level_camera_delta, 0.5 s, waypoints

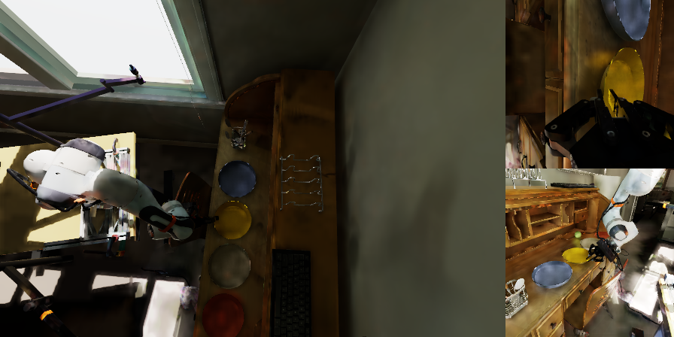R -203 1236 85, 66 72 21, 75 -66 -5, 13. Camera 1270, 0 96 28, 100 0 0

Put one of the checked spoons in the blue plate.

R468450498498497502509
